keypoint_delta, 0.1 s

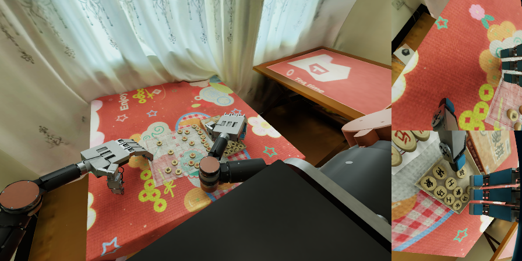R 147 587 519, 19 98 -2, -84 15 -51, 23, tips -99 -67 135, -93 -102 130, -67 -118 126, -41 -133 122. L -279 581 305, -19 97 -15, 10 17 98, 145, tips -104 36 147, -159 208 125, -127 221 126, -95 234 127. Base. Head -32 46. Camera 613, 0 72 70, 100 0 0

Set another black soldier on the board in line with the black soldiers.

R499500498501499507493500502i500500500m500500500r500500500 L500500500499499496500501504t499500500i500500500m500500500r500500500 B500500500
